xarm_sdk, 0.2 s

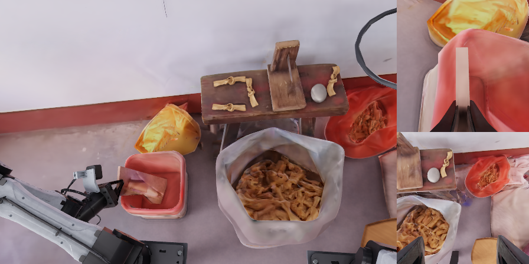R 272 -269 722, 50 1 -87, 3 -100 0, 60. L 216 393 213, 70 -31 -64, 5 -88 48, 9. Camera 3 6 1135, 39 14 -91, 6 -99 -13
right.set_servo_cartesian([272.2, -269.5, 722.0, 179.8, -29.7, 1.8])
right.set_gripper_position(523)
left.set_servo_cartesian([215.8, 393.4, 213.4, 143.5, -36.8, 27.3])
left.set_gripper_position(79)

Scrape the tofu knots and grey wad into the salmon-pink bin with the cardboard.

right.set_servo_cartesian([275.6, -237.5, 719.9, 176.0, -39.5, 12.9])
right.set_gripper_position(515)
left.set_servo_cartesian([216.8, 394.5, 217.6, 144.0, -37.1, 27.0])
left.set_gripper_position(0)
